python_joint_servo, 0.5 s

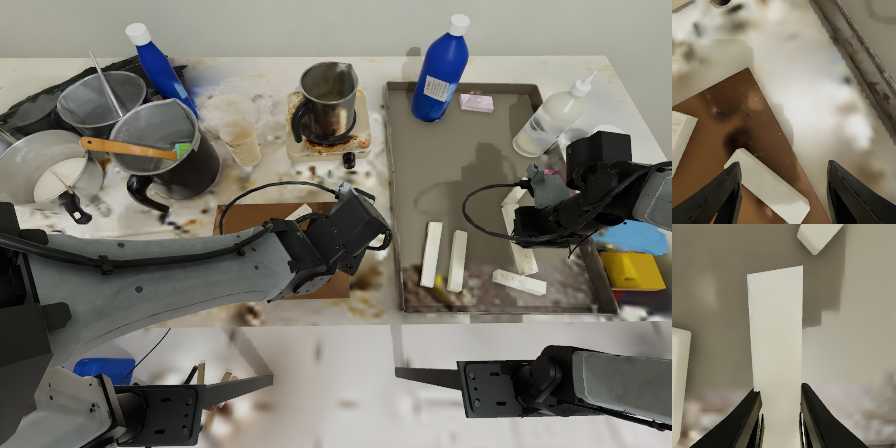R joints -12 85 41 -36 0 -10, 250 -376 72, 17 -5 -98, -7 -100 4, 25. L joints -56 110 61 -11 -19 -24, 270 -33 74, 52 -24 -82, -49 -87 -5, 56. Camera 53 -4 599, 42 -3 -91, -6 -100 0
right.servo_j([-0.206, 1.479, 0.720, -0.629, 0.003, -0.182])
right.gripper.move(0.025)
left.servo_j([-0.981, 1.927, 1.071, -0.195, -0.323, -0.419])
left.gripper.move(0.056)

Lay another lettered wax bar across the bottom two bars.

right.servo_j([0.081, 1.530, 0.797, -0.712, -0.150, -0.950])
right.gripper.move(0.000)
left.servo_j([-0.491, 1.650, 0.728, 0.019, 0.192, 0.239])
